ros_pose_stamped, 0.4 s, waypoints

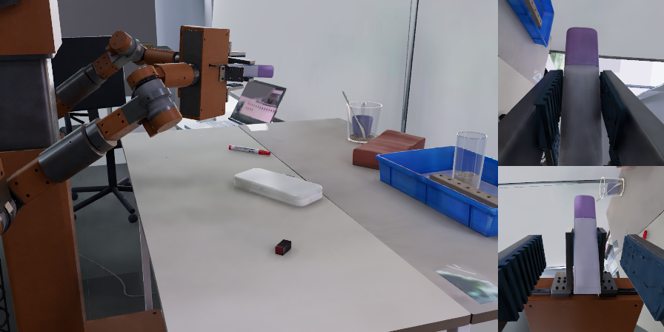R 419 -148 278, 71 70 -7, -8 -1 -100, 54. L 456 -97 270, 70 -71 -7, 8 -1 100, 25. Camera 144 -1127 401, 28 91 -30, 96 -29 0
right_pose: {position: {x: 0.4195, y: -0.1478, z: 0.2775}, orientation: {x: -0.667, y: 0.296, z: -0.249, w: 0.637}}
right_gripper: {position: 0.0537}
left_pose: {position: {x: 0.4564, y: -0.0967, z: 0.2696}, orientation: {x: 0.669, y: 0.295, z: 0.245, w: 0.637}}
left_gripper: {position: 0.0250}

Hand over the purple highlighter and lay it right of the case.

right_pose: {position: {x: 0.4202, y: -0.1446, z: 0.2796}, orientation: {x: -0.662, y: 0.299, z: -0.246, w: 0.642}}
right_gripper: {position: 0.0507}
left_pose: {position: {x: 0.4570, y: -0.0980, z: 0.2716}, orientation: {x: 0.664, y: 0.299, z: 0.240, w: 0.641}}
left_gripper: {position: 0.0143}
